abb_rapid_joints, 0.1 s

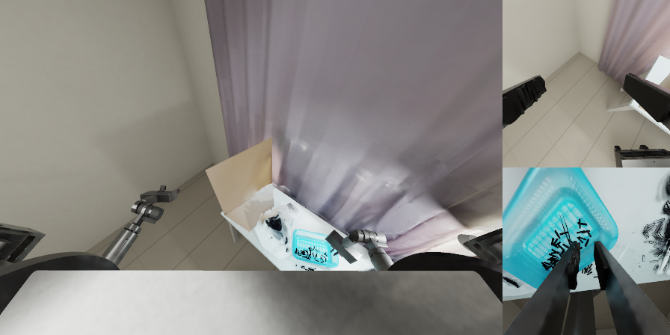R joints 86 -78 -66 -69 6 70 44, 325 -494 152, 0 0 -100, -80 -61 0, 17. L joints 83 80 -92 -80 12 43 -20, 634 530 363, 74 0 -67, 0 -100 0, 96. Torso joints 477. Base. Camera 61 0 1237, 66 1 -75, 0 -100 -1
T_ROB_R: MoveAbsJ [85.7,-77.9,-66.2,-69.4,6.1,69.6,44.4], vmax, fine, tool0;
T_ROB_R: g_MoveTo 16.7;
T_ROB_L: MoveAbsJ [83.1,80.5,-92.3,-80.1,12.3,43.3,-19.6], vmax, fine, tool0;
T_ROB_L: g_MoveTo 95.8;
Set_torso [477.0];
Set_base [0.0,0.0,0.0];

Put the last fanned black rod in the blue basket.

Stop;
